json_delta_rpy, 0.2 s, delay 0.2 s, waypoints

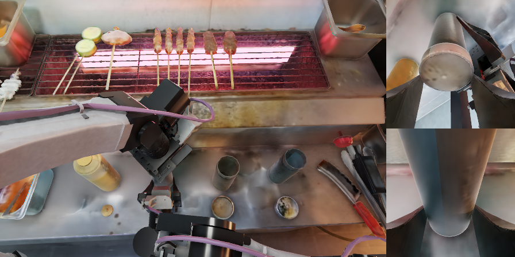R 242 86 27, 100 0 -4, 0 -100 0, 57. L 244 91 160, 13 -13 -98, -72 -69 -1, 61. Camera 59 9 708, 46 -2 -89, -2 -100 1

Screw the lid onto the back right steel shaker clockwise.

{"right": {"position": {"x": -0.1, "y": 0.0, "z": 0.1}, "rotation": {"roll": -0.2, "pitch": 0.1, "yaw": 0.0}, "grip": 0.51}, "left": {"position": {"x": 0.9, "y": 1.7, "z": -11.9}, "rotation": {"roll": 0.5, "pitch": 0.4, "yaw": -11.4}, "grip": 0.56}}
